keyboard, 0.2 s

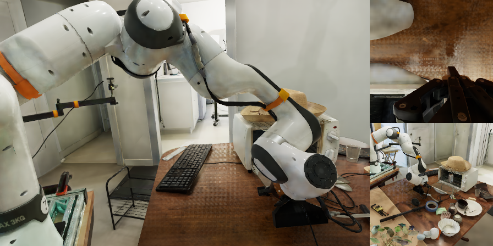R 251 466 693, 0 64 77, -100 1 -1, 0. Camera 489, -2 28 96, 100 8 0

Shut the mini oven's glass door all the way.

-
